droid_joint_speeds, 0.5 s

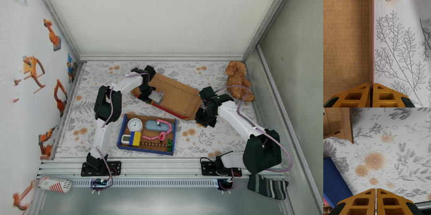R joints 22 76 55 -63 -8 47, 210 -204 106, 5 17 -98, -44 -88 -18, 0. L joints -30 133 110 -65 14 91, 385 60 38, -8 -25 -97, -88 48 -5, 2. Camera -179 -1 946, 50 0 -87, 0 -100 0

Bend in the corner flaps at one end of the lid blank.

[0.09, 0.01, -0.02, 0.05, 0.01, 0.09, 1.00, -0.05, 0.15, 0.26, -0.23, 0.01, -0.06, 1.00]
